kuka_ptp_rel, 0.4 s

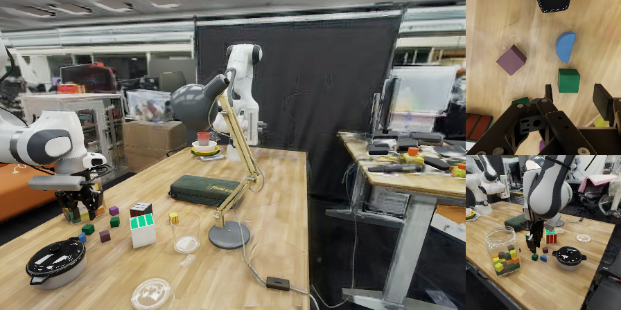R joints 36 32 -7 -127 11 161 -8, 482 260 71, 3 2 -100, -45 89 1, 48. Camera 144 -467 493, 84 46 -30, 48 -88 2

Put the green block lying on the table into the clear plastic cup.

PTP_REL {A1 -0.20, A2 1.68, A3 0.29, A4 1.36, A5 0.28, A6 0.53, A7 0.31}
GRIP(48.2)
